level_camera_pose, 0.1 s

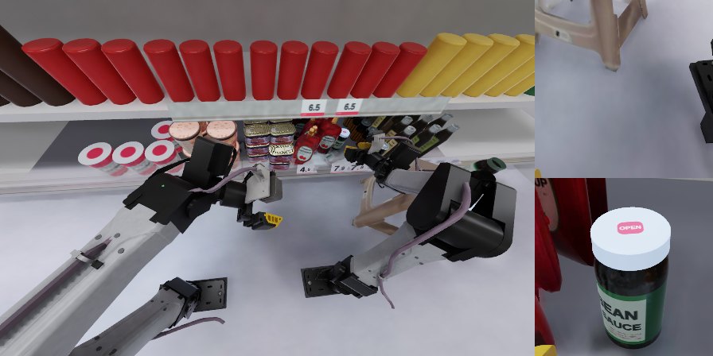R 392 483 430, -31 31 90, 95 2 32, 61. L 37 350 124, 90 43 -2, -1 -1 -100, 70. Camera 572, 3 87 48, 100 -4 0
R598621357469531590595502532061 L509588281590543498499499400070

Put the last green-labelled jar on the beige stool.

R598621358469531590595502532062 L509588281590543498499498400070
